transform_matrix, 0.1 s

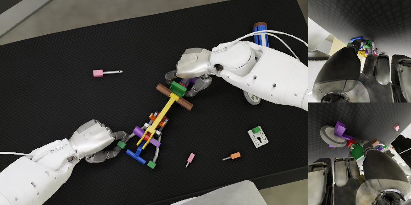R 493 -88 58, -16 21 -96, -77 -64 -1, 45, tips -47 -71 198, -46 -128 200, -20 -77 100, 0 -78 94, 18 -84 82. L 368 133 30, -10 -50 -86, 74 -62 27, 13, tips -40 85 190, -40 108 191, -22 77 101, -3 78 96, 16 84 85. Camera 239 62 940, 25 -6 -97, -24 -97 0
right matrix: 0.620 -0.768 -0.159 0.493 -0.739 -0.641 0.211 -0.088 -0.264 -0.013 -0.964 0.058; gripper: 0.045; thumb: -0.047 -0.071 0.198; index: -0.046 -0.128 0.200; middle: -0.020 -0.077 0.100; ring: 0.000 -0.078 0.094; little: 0.018 -0.084 0.082
left matrix: 0.669 0.736 -0.102 0.368 0.605 -0.619 -0.500 0.133 -0.432 0.273 -0.860 0.030; gripper: 0.013; thumb: -0.040 0.085 0.190; index: -0.040 0.108 0.191; middle: -0.022 0.077 0.101; ring: -0.003 0.078 0.096; little: 0.016 0.084 0.085

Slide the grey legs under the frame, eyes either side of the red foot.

right matrix: 0.620 -0.768 -0.163 0.492 -0.741 -0.641 0.203 -0.089 -0.260 -0.005 -0.965 0.056; gripper: 0.000
left matrix: 0.677 0.731 -0.086 0.367 0.595 -0.612 -0.521 0.134 -0.433 0.302 -0.849 0.027; gripper: 0.023; thumb: -0.041 0.085 0.191; index: -0.040 0.107 0.191
